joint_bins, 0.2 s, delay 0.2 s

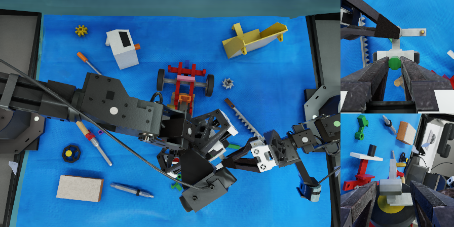R joints 19 -12 63 -2 -28 -95, -122 -119 124, -31 86 -41, -23 35 91, 36. L joints -9 17 -3 -8 39 56, -107 -75 168, -18 -58 -79, -53 73 -42, 12. Camera -136 20 657, 23 -1 -97, 1 -100 1

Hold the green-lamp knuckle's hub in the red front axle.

127 108 136 126 140 130 149 128 127 128 128 128 128 0
